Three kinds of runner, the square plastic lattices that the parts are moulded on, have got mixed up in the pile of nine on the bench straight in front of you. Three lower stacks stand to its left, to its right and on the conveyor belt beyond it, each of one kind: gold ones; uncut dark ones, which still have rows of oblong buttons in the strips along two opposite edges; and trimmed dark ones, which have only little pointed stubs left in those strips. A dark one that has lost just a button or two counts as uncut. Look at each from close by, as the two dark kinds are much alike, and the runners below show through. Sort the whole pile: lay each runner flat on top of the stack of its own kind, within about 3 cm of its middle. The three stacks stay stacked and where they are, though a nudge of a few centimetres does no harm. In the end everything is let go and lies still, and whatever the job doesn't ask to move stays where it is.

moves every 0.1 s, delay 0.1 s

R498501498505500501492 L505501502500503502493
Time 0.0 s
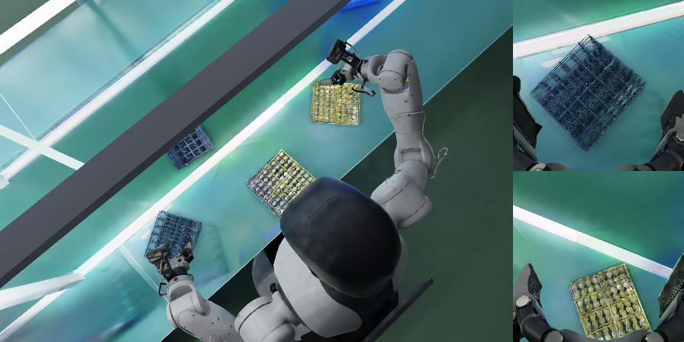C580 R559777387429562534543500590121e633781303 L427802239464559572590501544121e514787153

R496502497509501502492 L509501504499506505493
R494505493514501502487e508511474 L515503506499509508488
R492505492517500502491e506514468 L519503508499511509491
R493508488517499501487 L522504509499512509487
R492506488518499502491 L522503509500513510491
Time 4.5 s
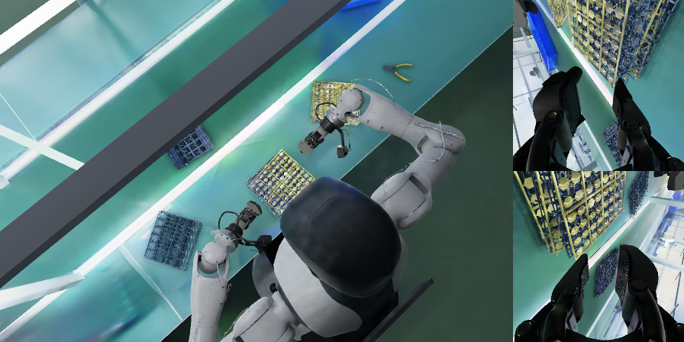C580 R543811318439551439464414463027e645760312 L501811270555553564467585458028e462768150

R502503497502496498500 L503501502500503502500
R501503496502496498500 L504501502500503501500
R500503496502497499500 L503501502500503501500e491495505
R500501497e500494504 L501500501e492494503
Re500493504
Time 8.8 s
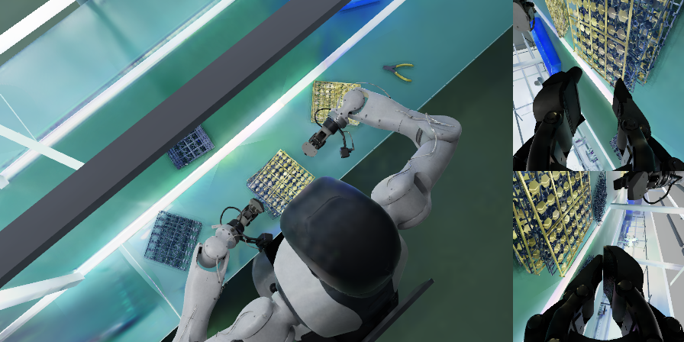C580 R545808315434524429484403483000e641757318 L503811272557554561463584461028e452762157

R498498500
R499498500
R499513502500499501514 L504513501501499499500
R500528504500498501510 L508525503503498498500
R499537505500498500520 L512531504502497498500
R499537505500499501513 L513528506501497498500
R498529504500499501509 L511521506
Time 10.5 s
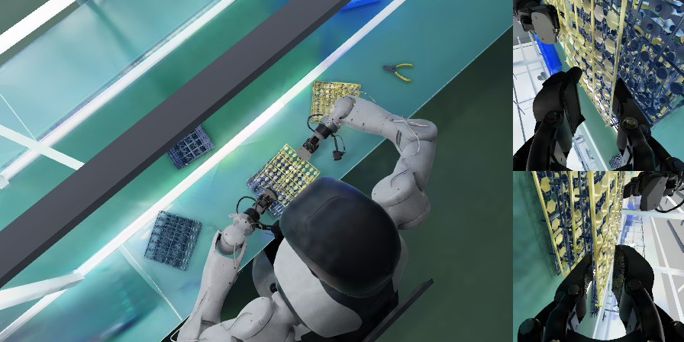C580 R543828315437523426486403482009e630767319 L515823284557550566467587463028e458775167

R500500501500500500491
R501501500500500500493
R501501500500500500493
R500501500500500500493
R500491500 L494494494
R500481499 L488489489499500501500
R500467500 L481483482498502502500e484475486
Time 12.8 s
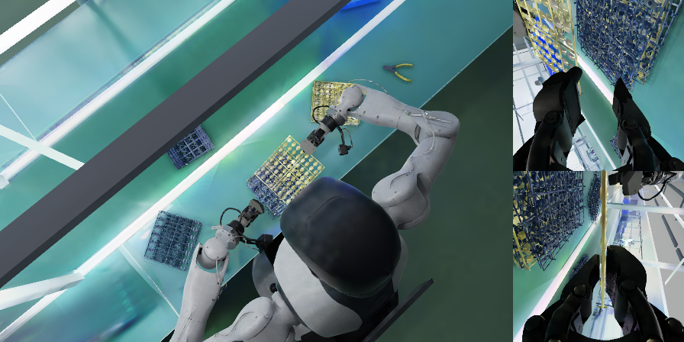C580 R545806320430522431486402483006e641751320 L503811271557554562463584461028e450758157

R524505520500510498495
R525505523500513499495
R529507525501514498495
R530508524500513498495
R530506525500513498495
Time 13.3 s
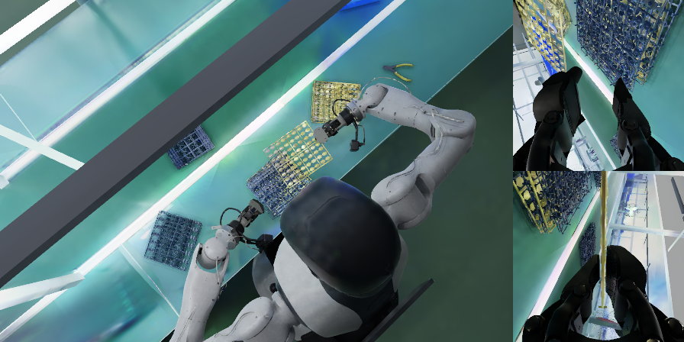C580 R557806332417522448483402486006e647742318 L503811271557554562463584461028e450758157

R530507524500513498495
R530507524500513498495
R530507525499514498495
R529507524499513498495
R530507524500513497495
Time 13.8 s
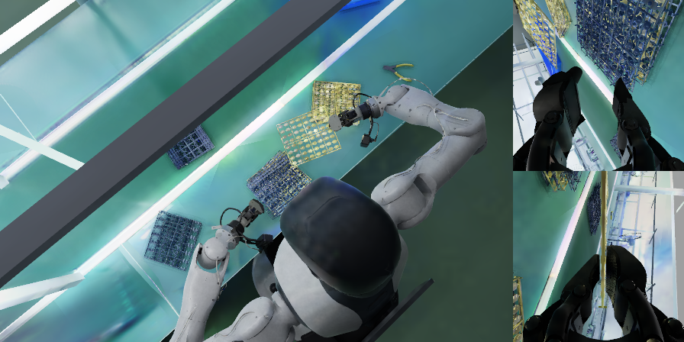C580 R570808345407522469480402492006e650735316 L503811271557554562463584461028e450758157

R530507524500513498495
R529506524500513498495
R529507523500513498495
R530506524500514498495
R529506523499513498495
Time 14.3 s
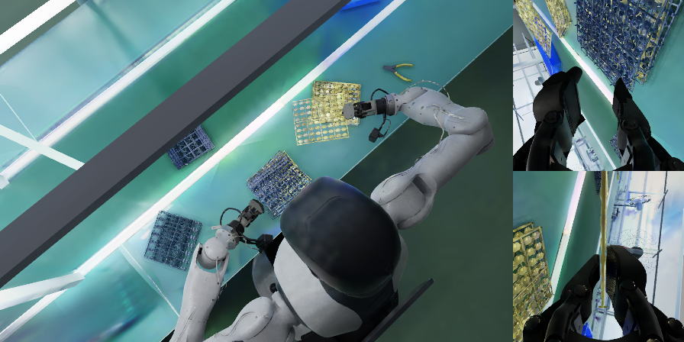C580 R584809360403523495477403498006e650732316 L503811271557554562463584461028e450758157

R529506523499513498495
R529506524500513499495
R529507523500512499495
R526516520500511498495
R523524518500511498495
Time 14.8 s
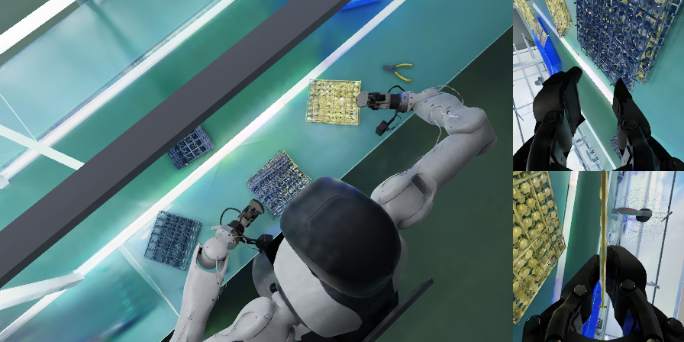C580 R596811371404524515476403502006e650734316 L503811271557554562463584461028e450758157

R517522512499508499495
R510526505499504500495
R506533502
R502534499
R499530500
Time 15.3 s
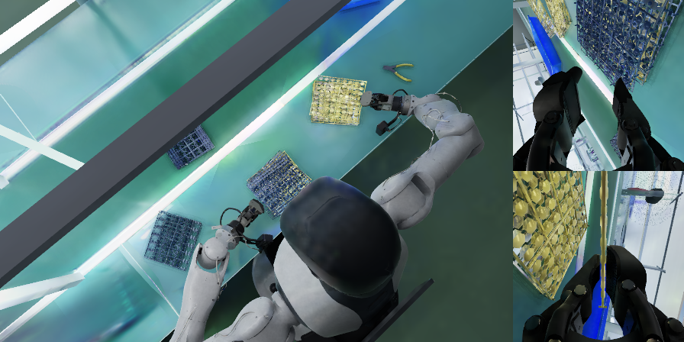C580 R601825375406524522476403505006e649745315 L503811271557554562463584461028e450758157

R499519500500501500521
R498511499500501500521
R502514499499500495517
R504522498498499491500
R516515495498499490500e506494497
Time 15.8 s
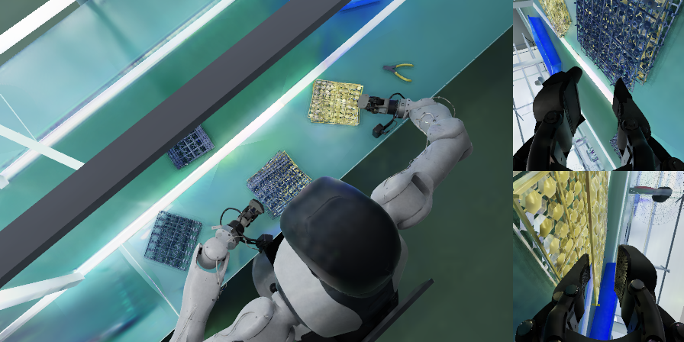C580 R602834375408532522469405506025e648748315 L503811271557554562463584461028e450758157

R526506493498500490500e509486496
R531490493498501490500
R527478492497500490500
R518464495498499492500
R511455496499499494500
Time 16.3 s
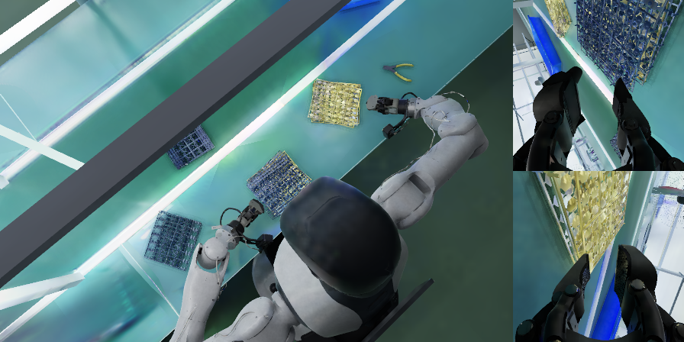C580 R612827372413544521457410510025e650738315 L503811271557554562463584461028e450758157

R506471498499499496500
R504491498499499497500
R502502497
R501502497
R502502498
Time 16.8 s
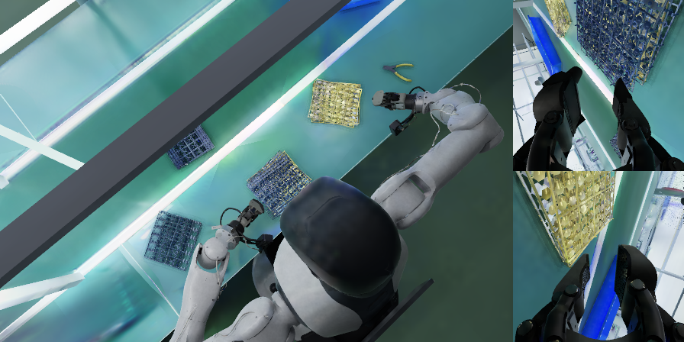C580 R613819372414547521454412510025e650726316 L503811271557554562463584461028e450758157

R502502498
R502501498
R501501499
hold
hold
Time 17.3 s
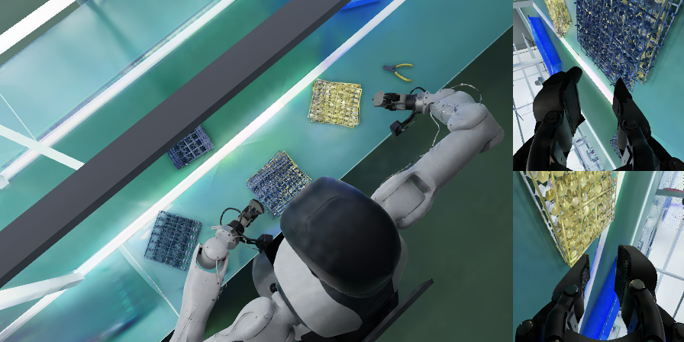C580 R614819372414547520454412510025e650726316 L503811271557554562463584461028e450758157

hold
R496501497500499501500e500502500
R487505490497496502500e500505500
R472510479494493504500e501509500
R458512468491489505500e501513500
R447511460489485507500e500517500
R439507455490482508500e500521500
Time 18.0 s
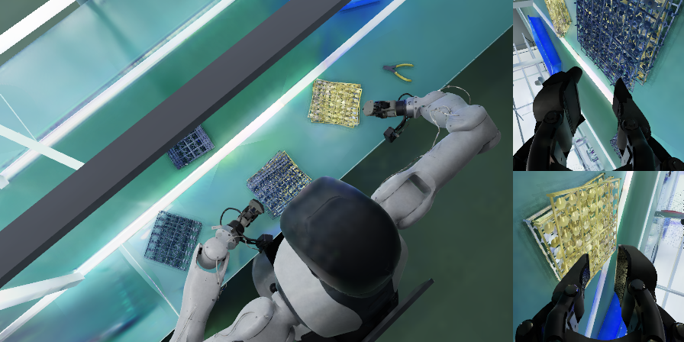C580 R600824359411545500456411514025e650731316 L503811271557554562463584461028e450758157

R436504449490480508500e499523499
R435498445491477508500e498525499
R437493446494475508500e497527498
R441489448497475507500e497529497
R448488452500476505500e497529496
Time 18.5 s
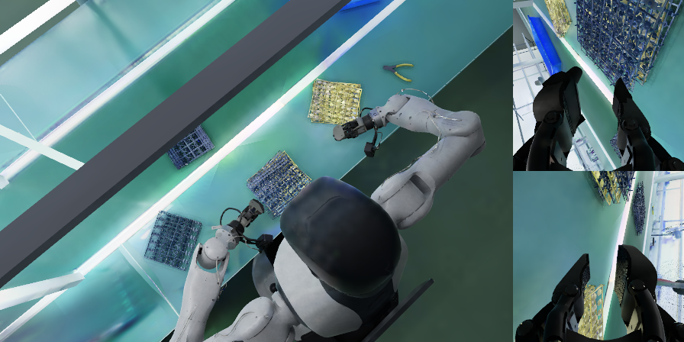C580 R571825331417534457459409508025e649742315 L503811271557554562463584461028e450758157

R455487458504477504500e495528496
R461487467507479504500e494527496
R465486476509482503500e493526495
R469486485511485502500e493525495
R472487493513488502500e493522495
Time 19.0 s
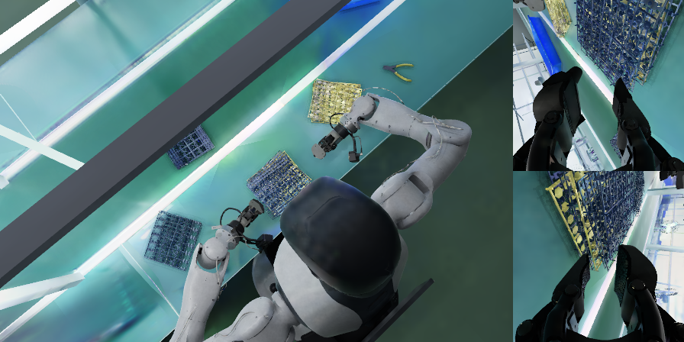C580 R554821315437541435460410481025e647754313 L503811271557554562463584461028e450758157

R476488499513492501500e493520495
R480489503512495501500e494517495
R484490504510497501500e495513496
R489493503507498501500e496510497
R493495502504499501500e497507499
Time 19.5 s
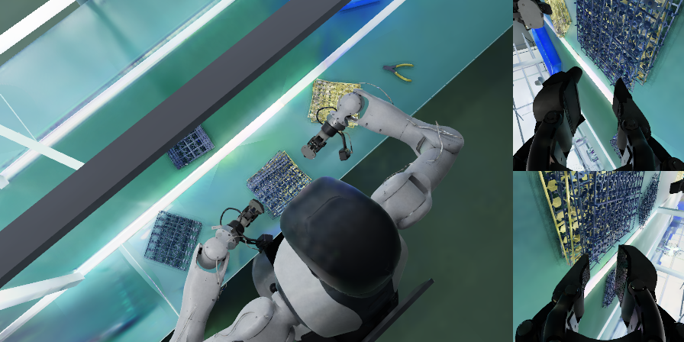C580 R546818317443555439463416460025e644762311 L503811271557554562463584461028e450758157

R496497501e498503500
R498498500
R498498500
R498498500
hold
hold
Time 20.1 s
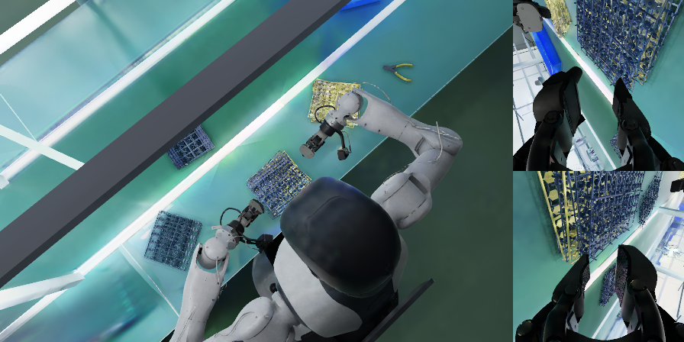C580 R545817317443555439463416459025e645762310 L503811271557554562463584461028e450759157

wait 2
R499507491499504500500 L497509500504503497500
R499514482498508501500 L495518500507506493500
R502520474497509501500 L491530499507506491500
R502522472497510501500 L492531500508507490500
R498518472497509501500 L491534499508508489500
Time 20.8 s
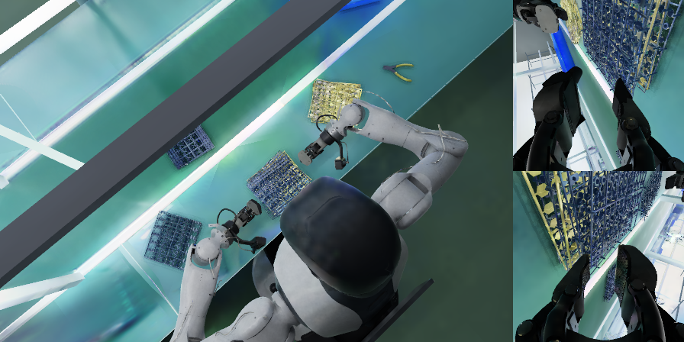C580 R543823310433552447460415467025e648762307 L501818272570538561470593477028e452763160

R495515474498506501500 L491533500508508489500
R490508480499503501500 L498526506505505492500
R487503483e497507499 L506519511503503494500
R484500487e494507501 L507508508502502497500
R483499488 L502504503
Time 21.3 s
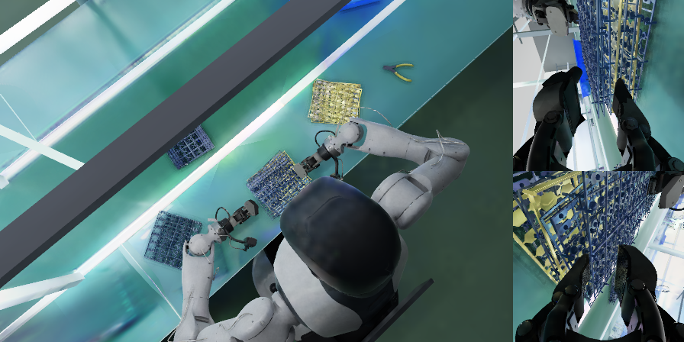C580 R537827300430551449459414470025e649764303 L501829274579522556481597488028e456774169

R484499489
R485498490
R493497496 L500501501500499500491
R500495501 L500502501500500500491
R502497503e502491506 L501502500500500500476
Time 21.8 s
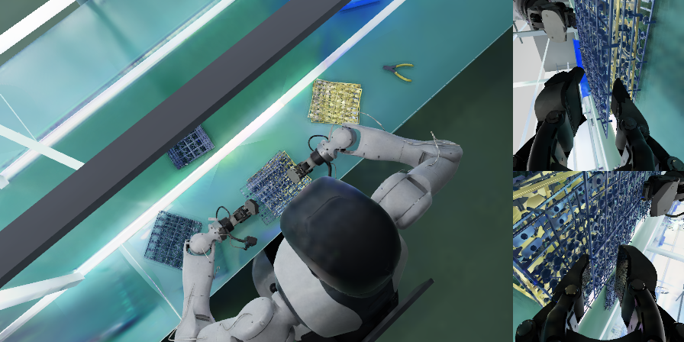C580 R533826297430550449459413470025e648767303 L501829274579523557481597488014e457774169

R502499502e501493505 L501501499500500500481
L500500500500500499492
L500500500500500500494
L500501499499500500494
L500501499499500500494
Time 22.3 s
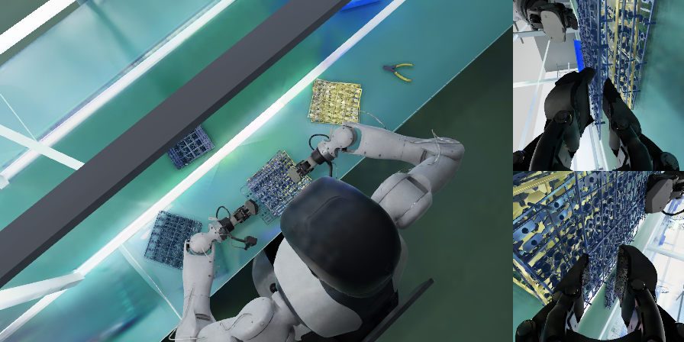C580 R534826297430551450459414470026e648765304 L501829274579522557481598488007e456774169

R505493508500497499500 L500491499
R510486517501495499500 L500481499
R515480531503493499500 L499468501
R519476536503490498500 L498460501
R518475540504490498500 L498457501
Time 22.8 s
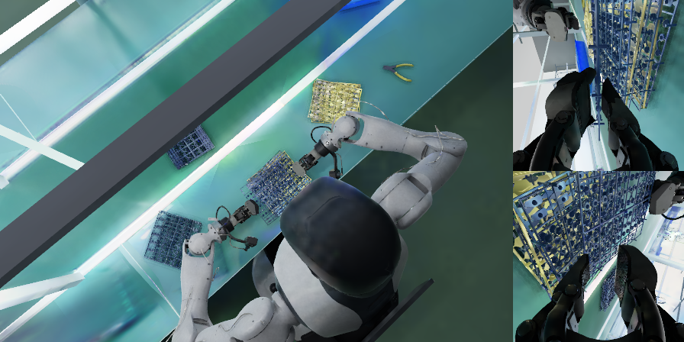C580 R540819305438552441461414465026e647761308 L501819273580523556482597486005e454770166

R516475539504491498500 L499458501
R509485525503496499500 L500475501
R501494512 L499490501
L500498501
L500498501
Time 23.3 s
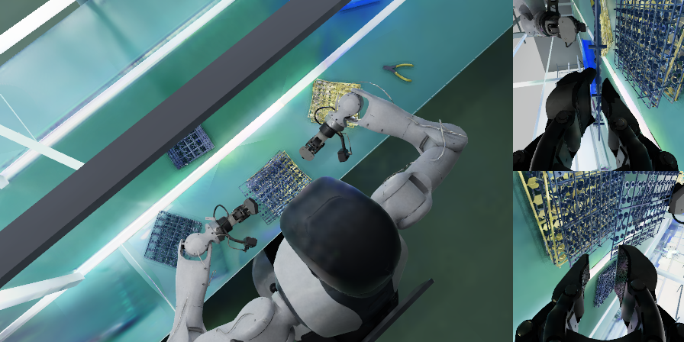C580 R544812314443555438463416459026e645758313 L501809273580523556482597487005e452765163

L500498501
L500498501
L500498501
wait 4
L488501508500493500497
L477502517500487500497
L473503519500484500497
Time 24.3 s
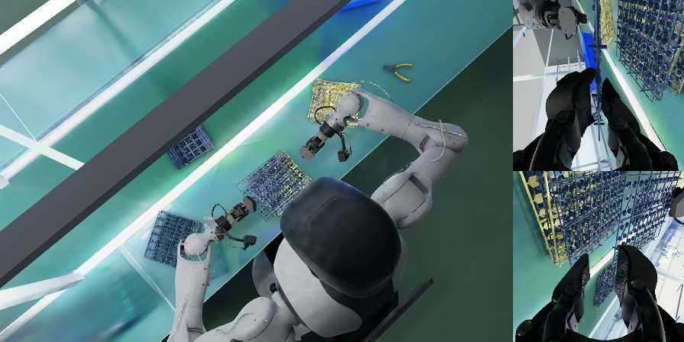C580 R544812314443555439463416459026e646758313 L496808277574522564483597486005e452765163

L472504520499483500497
L481504513499489500497
L481502514500489500497
L475503519500485500497
L481503514500489500497
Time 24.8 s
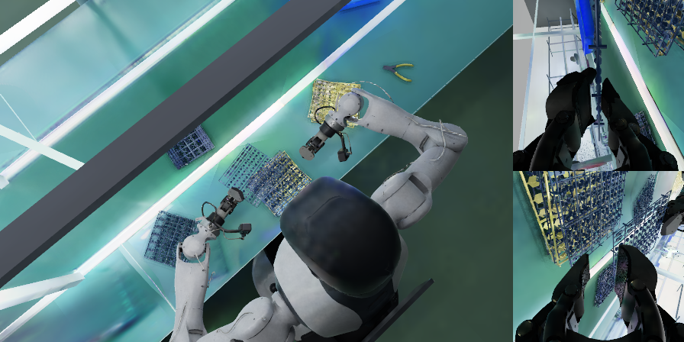C580 R544812314443555439463416459026e646758313 L483809287554523581486597482005e453766162

L482503514500489499497
L475503519499485499497
L481503514499488500497
L482502515500489500497
L477503519500485500497
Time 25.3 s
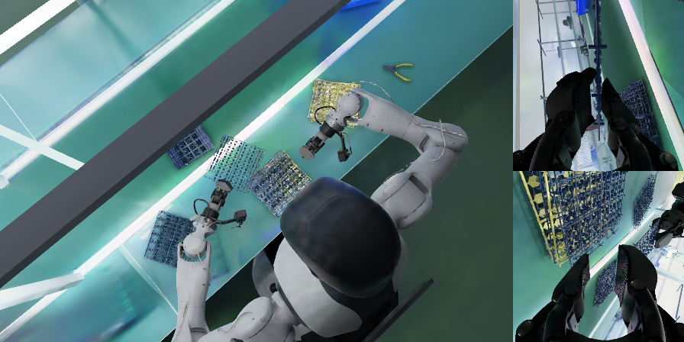C580 R544812314443555439463416459026e646758313 L472810295536524590491597478005e455769163

L481502515500489500497
L482503514500489499497
L474504519500485500497e511516509
L482502515500489500497
L482502515500489499497
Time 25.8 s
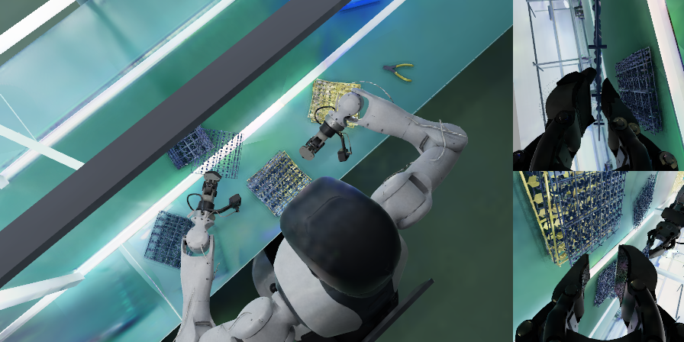C580 R544812314443555439463416459026e646758313 L461811304514523596496597477004e458774167

L474504519500485499497
L481502515500488500497
L482501516500489500497
L475501520500485500497
L481500516501489500497
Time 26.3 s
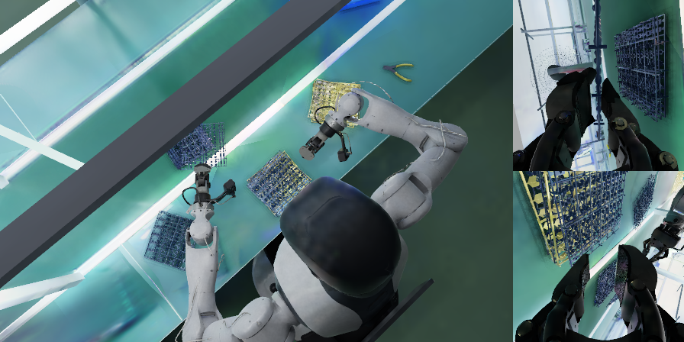C580 R544812314443555439463416459026e646758313 L448812312489524596502597476004e462780173

L482501516501489500497
L473503519500485500497
L482501516500489500497
L484509514501491500497
L481520515502489501497
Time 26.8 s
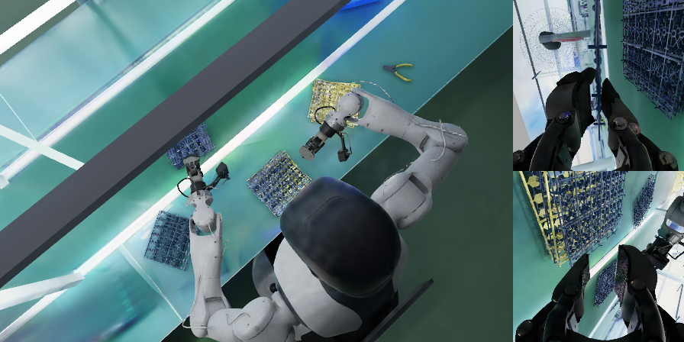C580 R544812314443555439463416459026e646758313 L438814320470523593506597478004e466785183

L487517511501492500497
L497522506501497500497
L497527504503498501497
L501534502502499501497
L502530501502500501497
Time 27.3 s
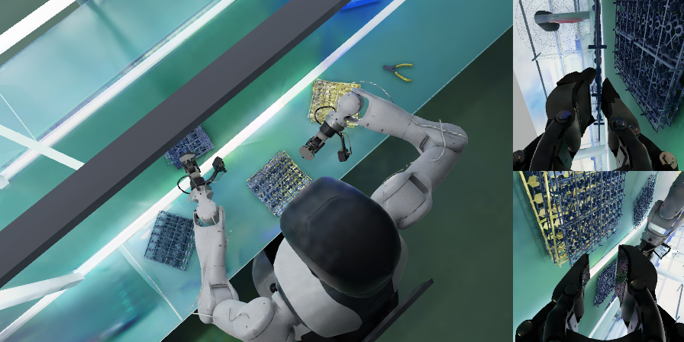C580 R544812314443555439463416459026e646758313 L433827323461517591506598484004e471788191

L502520501501501501523
L502512500499500500523
L503505501496500498518
L503506501492501497500
L501503500491501496500
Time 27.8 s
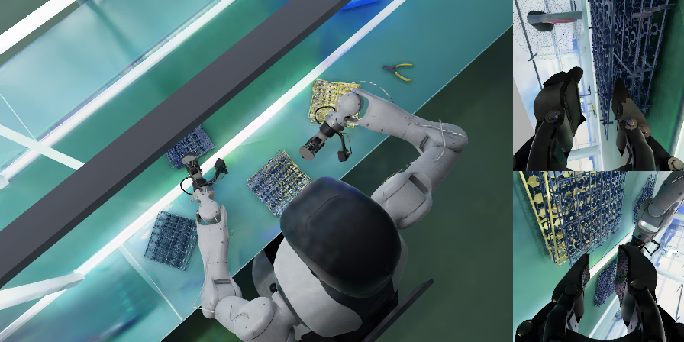C580 R544812314443555439463416459026e646758313 L434832323462524590509597478027e472788192

L500503499491500496500
L506499488492500496500
L511497476492500497500
L511487474492500497500
L511477479493500497500
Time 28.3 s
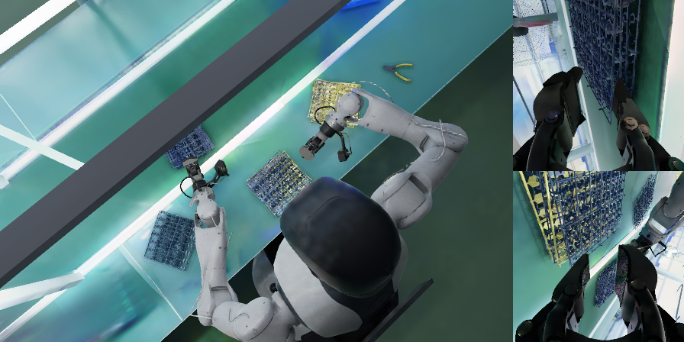C580 R544812314443555439463416459026e646758313 L437832315464542584515591461027e469787187

L506460489496500498500
L504455494496501498500
L501469499
L499487501
L500502499
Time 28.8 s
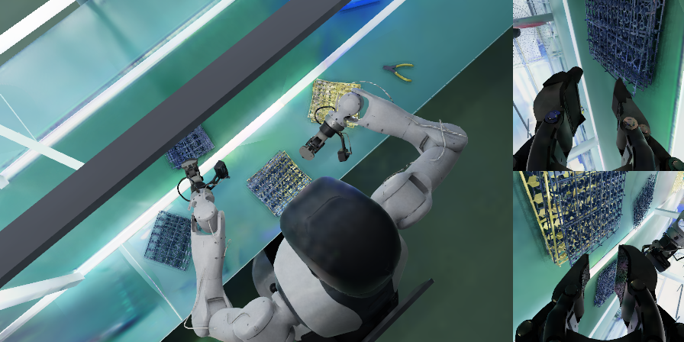C580 R544812314443555439463416459026e646758313 L438817312466547582517589457027e466785182

L501502499
L501502500
L501502500
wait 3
L502500500e501500499
L507499499501504500500e500500495
L514497497502508500500e500498489
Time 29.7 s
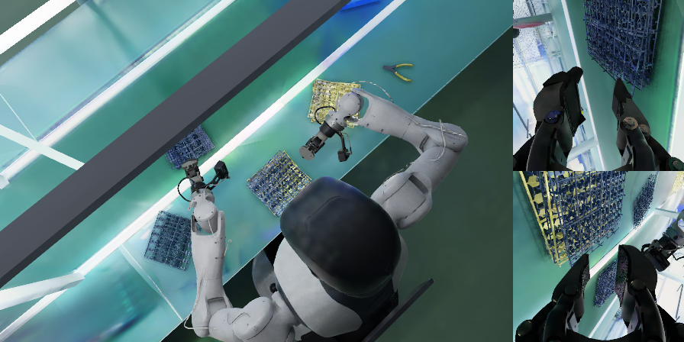C580 R544812314443555439463416459026e646758313 L440817313468547583516588456027e466785180

L519496494502511501500e499497484
L526496492502515502500e499496481
L534496488502518501500e498494478
L539497483502520501500e498492475
L545497478501523502500e498491474
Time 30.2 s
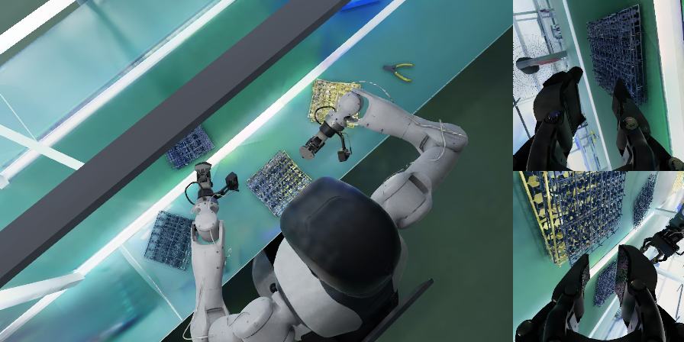C580 R544812314443555439463416459026e646758313 L456815308493543590502590457027e466782172

L550500472499525502500e498489474
L552501467498525502500e498488474
L553502462497525502500e498487475
L552503458496525502500e498486477
L548505455495525502500e498486479
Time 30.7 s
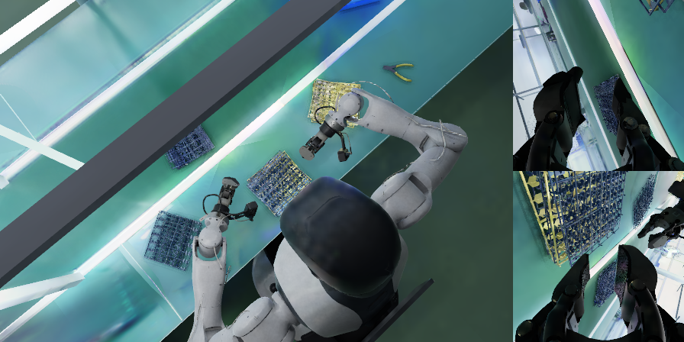C580 R544812314443555439463416459026e646758313 L486817288536548580477588458027e465776159

L543505455495523501500e498487482
L535504458495520501500e498488484
L528504464496516501500e498489488
L520502472497512501500e498492491
L512501483498507501500e499495494
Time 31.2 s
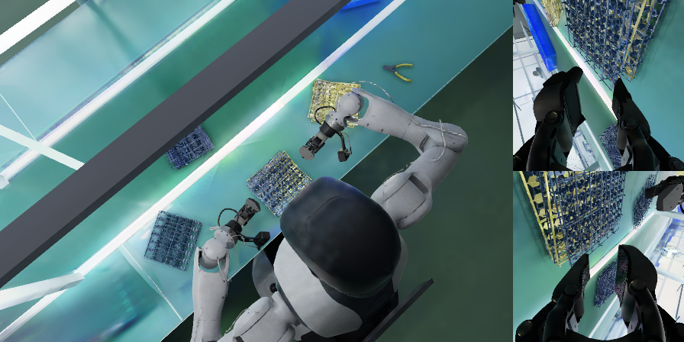C580 R544812314443555439463416459026e646758313 L501819271556553563464585460027e464772153

L504500494e500498498
hold
hold
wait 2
R497513499499501501500 L498506501503501497500
R495525498498502501500 L496512503507502493500
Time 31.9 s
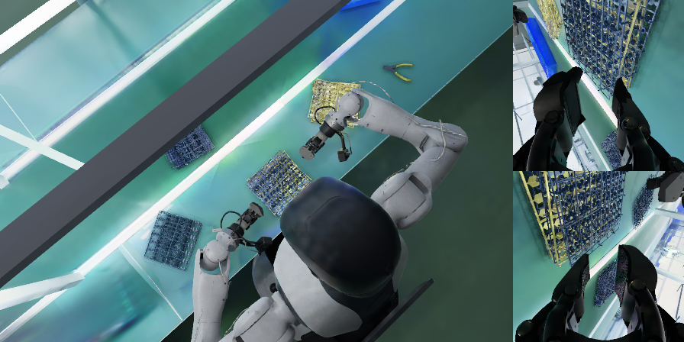C580 R544814315443555439463416459026e645760312 L502819270559551562464586464027e464771152

R493534496497502502500 L494519504508501491500
R492535496497503503500 L495521504509501490500e501508510
R494524497498502502500e493511499 L497515502505501493500e496502508
R491515492498501501500e494506501 L495516503505501494500
R486512489 L495515506509501491500
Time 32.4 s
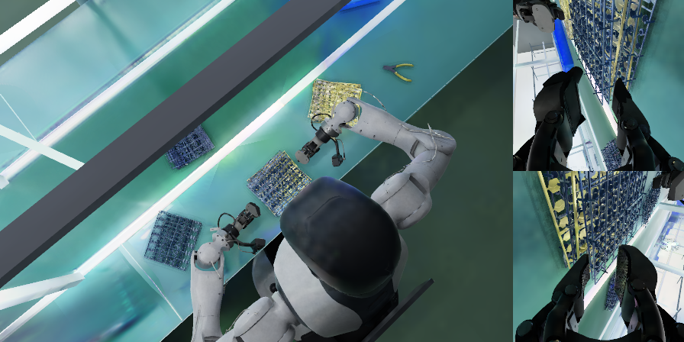C580 R540828313439551440464414464026e641768310 L500827271568530567478595480027e466776156

R484508484 L501518509506501492500
R483502483 L507514514504500495500
R483499483 L506505511502500498500
R483499482 L502502504e494499505
R484499482 Le492496502
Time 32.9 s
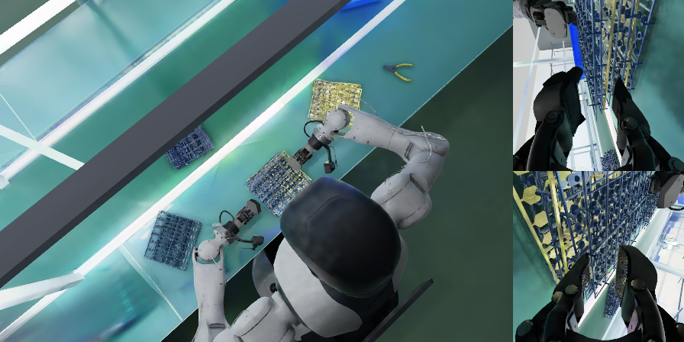C580 R533830306439551440463414464026e639771310 L502831275570523568484597485027e469781161

R485498483e495502503
R493496491e499496505 L499500501500500500492
R501495499 L499501501500500500492
R502497503 L499501501500500500476
R500498500 L501500500500500500480
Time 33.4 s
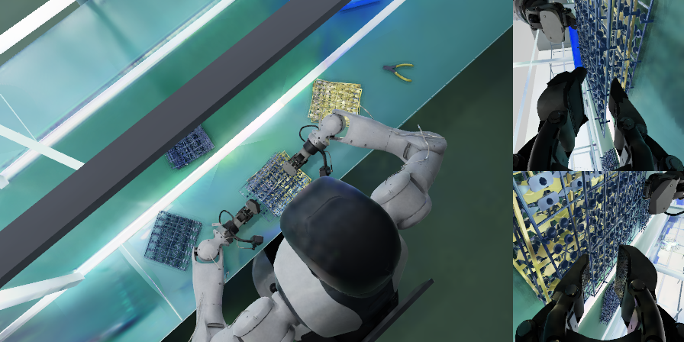C580 R531829303439551439463414465026e638771310 L501832275570523568483597484009e467780162

L501500500500500500492
L501501500500500500494
L500501499500500500494
L500501499500500500494
R506493506 L500492499
R513487513501499500500 L500482499
R521482521502498498500 L500468500
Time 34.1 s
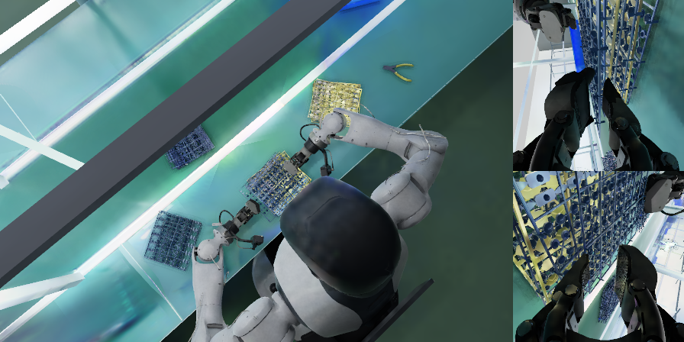C580 R533826306439551439464414464026e639768311 L502828275570523568483597484006e466778161

R525479524502497498500 L499460500e486483489
R526478526503498498500 L499457500e486482489
R525478527504499497500 L500458500
R516488516502499498500 L500474501
R506497505 L500491501
